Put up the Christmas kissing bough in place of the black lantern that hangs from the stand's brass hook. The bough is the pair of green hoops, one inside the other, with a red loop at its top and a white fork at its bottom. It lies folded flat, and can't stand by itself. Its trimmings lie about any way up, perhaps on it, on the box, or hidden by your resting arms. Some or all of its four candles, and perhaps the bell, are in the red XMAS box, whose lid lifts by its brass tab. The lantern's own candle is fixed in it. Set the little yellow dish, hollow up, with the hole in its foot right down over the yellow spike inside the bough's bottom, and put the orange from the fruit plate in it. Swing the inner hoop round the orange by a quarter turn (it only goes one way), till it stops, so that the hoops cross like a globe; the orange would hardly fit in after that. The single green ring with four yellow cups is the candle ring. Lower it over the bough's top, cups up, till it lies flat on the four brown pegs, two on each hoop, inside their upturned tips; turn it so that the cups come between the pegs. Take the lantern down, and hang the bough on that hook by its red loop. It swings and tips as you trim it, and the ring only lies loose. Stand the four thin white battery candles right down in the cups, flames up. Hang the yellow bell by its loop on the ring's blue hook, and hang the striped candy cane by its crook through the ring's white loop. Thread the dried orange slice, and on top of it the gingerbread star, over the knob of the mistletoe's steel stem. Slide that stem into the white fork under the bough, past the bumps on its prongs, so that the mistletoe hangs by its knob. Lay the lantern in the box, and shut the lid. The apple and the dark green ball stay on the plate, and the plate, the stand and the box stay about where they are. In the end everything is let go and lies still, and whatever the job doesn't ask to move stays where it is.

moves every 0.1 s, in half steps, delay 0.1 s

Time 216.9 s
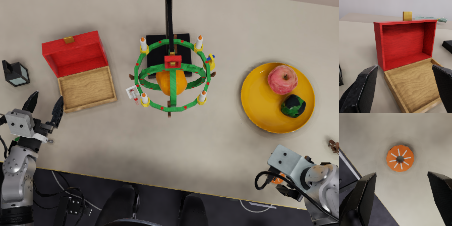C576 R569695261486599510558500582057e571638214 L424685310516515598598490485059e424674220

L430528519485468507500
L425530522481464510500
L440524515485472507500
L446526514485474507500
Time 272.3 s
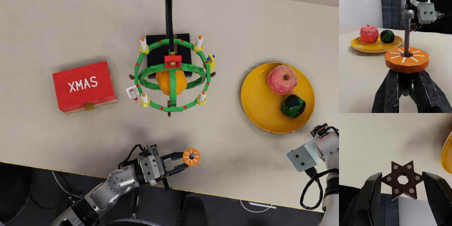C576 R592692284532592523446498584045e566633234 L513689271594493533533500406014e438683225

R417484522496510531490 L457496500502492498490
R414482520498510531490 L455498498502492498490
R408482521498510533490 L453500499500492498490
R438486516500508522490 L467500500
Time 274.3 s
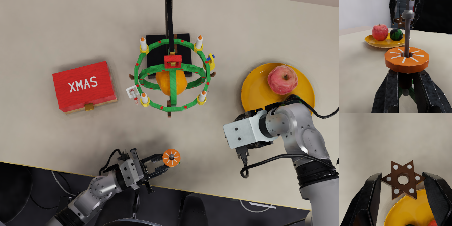C576 R537681284461592500472488595045e564632239 L503689271592492538538499408014e432680220

R434458482488504533490
R449464487493504526490
R444464484491504526490
R435460480489506529490
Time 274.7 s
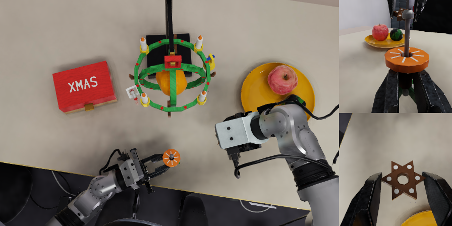C576 R529678280449586495476492597045e564632238 L503689271592492538538499408014e432680220

R419458472486506533490
R418458473486506535490
R416464473488506533490
R420468474489508530490
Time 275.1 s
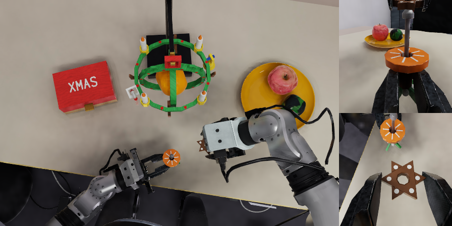C576 R514672275432573489481498598045e564632238 L503689271592492538538499408014e432680220

R442476483492504522490
R448480485495504519490
R453482489497504519490
R453484487497502517490
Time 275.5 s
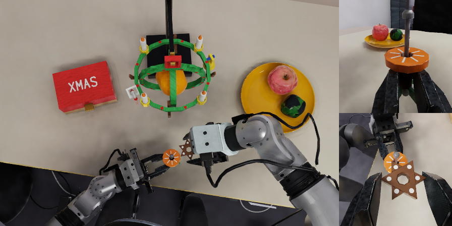C576 R507671272425566488484500599045e564632239 L503689271592492538538499408014e432680220

R459484489499502514490
R466486492498502513490
R474492493500502510490
R479498496500500508490
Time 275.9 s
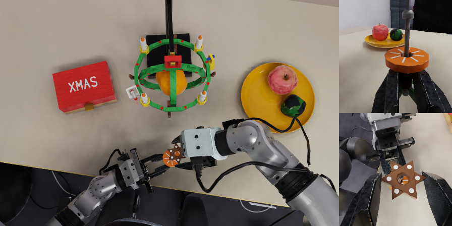C576 R502670270421561488486501599045e564633239 L503689271592492538538499408014e432680220

R483502495501500508490
R483502497501500508490
R483502497501500506490
R487500498
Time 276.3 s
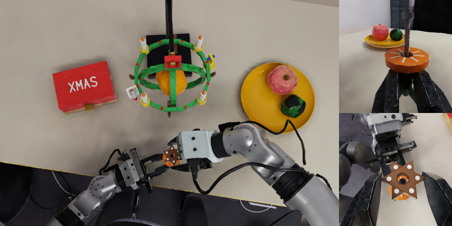C576 R500672270420558488487501599045e564635239 L503689271592492538538499408014e432680220

R489496498
R493494497
R493494497
R496492499
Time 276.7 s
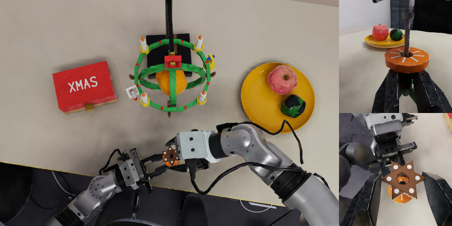C576 R499673270419558488486501599045e563635240 L503689271592492538538499408014e432680220

R496492501
R496492501
R496494501
R498496498
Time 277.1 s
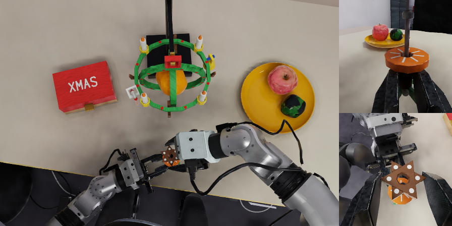C576 R499672270419557488486501599045e563635240 L503689271592492538538499408014e432680220

hold
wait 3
R505504503502498498490
R511506504501498494490
R509510502501498494490
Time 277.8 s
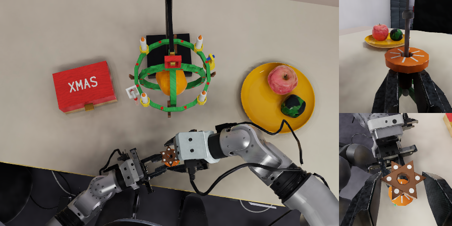C576 R499672270419558488486501599045e563635240 L503689271592492538538499408014e432680220

R506512501
R504516501
R502518500
R502520500
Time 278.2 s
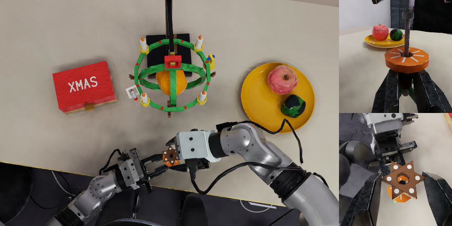C576 R499674270420559487485501599045e563636240 L503689271592492538538499408014e432680220

R502520500
R502524502
R502526500
R502520500
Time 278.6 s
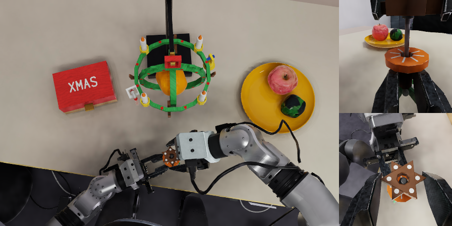C576 R500677270420559487485501599045e563637240 L503689271592492538538499408014e432680220

R500518500
R500518500
R502522500
R502522500
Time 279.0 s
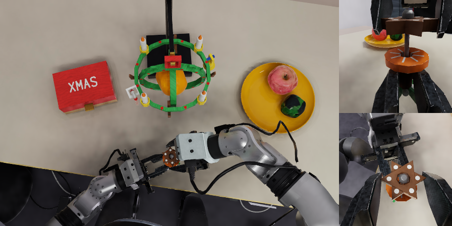C576 R500680270420559487485501599045e563639241 L503689271592492538538499408014e432680220

R502522500
R502516500
R500510498
R500506498
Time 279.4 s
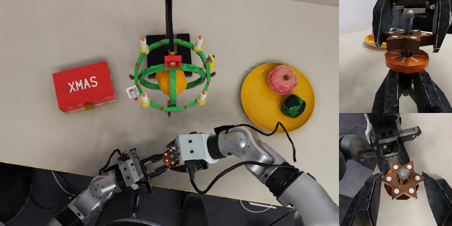C576 R500682270420559488486501599045e563640241 L503689271592492538538499408014e432680220

R500504498
R502504498
R502504498
R500504498
hold
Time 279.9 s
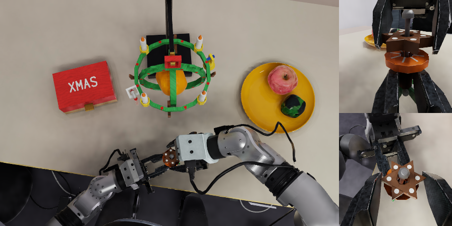C576 R500682270421559488485501599045e563640241 L503689271592492538538499408014e432680220

hold
hold
hold
R500500500500500500516
R500500500500500500516
